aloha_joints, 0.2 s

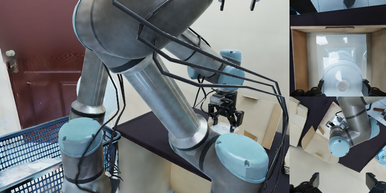R joints 45 -127 88 -71 -70 -41, 320 -209 559, 47 2 -88, -1 100 1, 87. L joints 25 -75 109 -128 -88 -27, 361 -226 104, 6 -4 -100, 61 79 0, 70. Camera -459 -83 498, 92 22 -31, 23 -97 0
[0.439, -1.318, 1.910, -2.227, -1.537, -0.477, 0.79, 0.787, -2.222, 1.534, -1.235, -1.218, -0.721, 0.99]

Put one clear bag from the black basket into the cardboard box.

[0.440, -1.304, 1.918, -2.247, -1.538, -0.475, 0.35, 0.787, -2.222, 1.534, -1.235, -1.218, -0.721, 0.99]
